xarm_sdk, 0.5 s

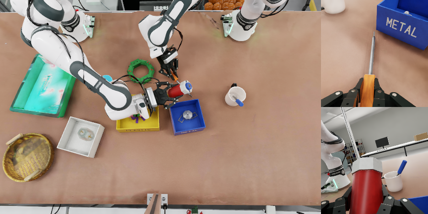R 483 108 182, -34 94 -2, 91 32 -24, 53. L 333 97 38, 52 45 -72, 67 -74 2, 22. Camera 860 33 1039, -32 -1 -95, 0 100 -1
right.set_servo_cartesian([482.7, 108.0, 182.4, -95.3, -75.8, 24.8])
right.set_gripper_position(509)
left.set_servo_cartesian([333.3, 97.1, 37.5, 178.4, -43.7, 43.4])
left.set_gripper_position(207)

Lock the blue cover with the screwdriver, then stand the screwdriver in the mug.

right.set_servo_cartesian([474.7, 100.1, 185.6, -93.9, -76.4, 25.0])
right.set_gripper_position(125)
left.set_servo_cartesian([338.7, 113.2, 130.7, 178.1, -37.9, 41.0])
left.set_gripper_position(0)
